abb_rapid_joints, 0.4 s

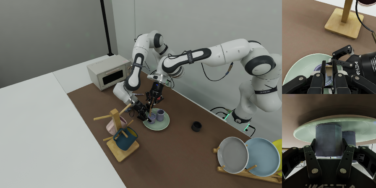R joints 4 39 18 -95 52 115 57, 552 -10 42, -33 76 -56, -92 -38 2, 57. L joints -36 21 -22 -102 64 118 -109, 552 -24 154, 67 27 -69, 38 -92 0, 14. Camera 993 370 787, -49 -56 -66, -75 66 0
T_ROB_R: MoveAbsJ [3.8,38.5,17.9,-95.1,51.5,115.3,56.7], vmax, fine, tool0;
T_ROB_R: g_MoveTo 57.3;
T_ROB_L: MoveAbsJ [-35.9,20.6,-22.3,-101.6,63.7,118.0,-108.8], vmax, fine, tool0;
T_ROB_L: g_MoveTo 13.7;

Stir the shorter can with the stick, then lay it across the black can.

T_ROB_R: g_MoveTo 17.1;
T_ROB_L: MoveAbsJ [-33.0,17.8,-21.9,-105.9,63.3,121.5,-107.7], vmax, fine, tool0;
T_ROB_L: g_MoveTo 0.4;
